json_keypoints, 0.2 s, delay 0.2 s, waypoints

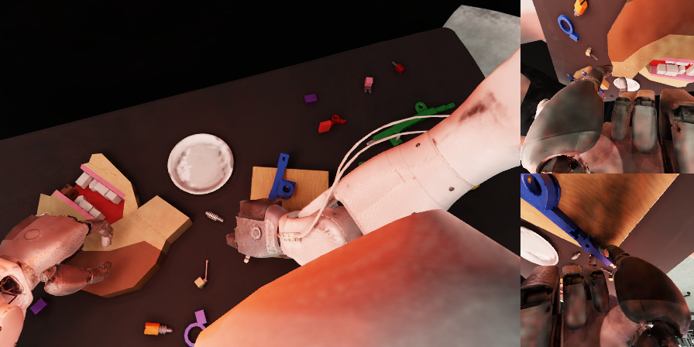R 347 5 52, 27 -10 -96, -68 -72 -12, 11, tips -47 -84 193, -46 -103 194, -28 -77 96, -8 -81 89, 9 -88 81. L 392 249 135, -7 -25 -97, 97 -23 -1, 23, tips -51 77 194, -50 108 194, -29 79 95, -10 81 92, 9 87 82. Camera 186 62 801, 34 -14 -93, -37 -93 0
{"right": {"points": [314.1, 17.5, 167.3, 357.2, 16.6, 54.2, 336.2, -5.8, 50.6], "thumb": [-46.7, -83.8, 192.6], "index": [-46.3, -103.2, 194.4], "middle": [-28.1, -76.7, 96.3], "ring": [-8.0, -81.2, 89.5], "little": [9.5, -88.5, 80.7]}, "left": {"points": [400.3, 278.7, 250.6, 413.4, 243.5, 134.6, 371.5, 253.5, 134.8], "thumb": [-51.4, 76.6, 194.0], "index": [-49.8, 107.9, 193.7], "middle": [-28.7, 78.7, 95.3], "ring": [-9.7, 80.8, 91.6], "little": [8.8, 87.5, 81.6]}}

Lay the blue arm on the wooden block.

{"right": {"points": [313.7, 17.5, 166.1, 361.0, 19.9, 53.8, 331.9, -10.9, 49.0], "thumb": [-49.8, -78.8, 195.1], "index": [-47.1, -105.1, 195.3]}, "left": {"points": [400.2, 279.0, 250.2, 414.5, 243.6, 134.2, 370.5, 254.0, 134.4], "thumb": [-51.0, 77.5, 193.7], "index": [-49.6, 107.3, 193.5]}}
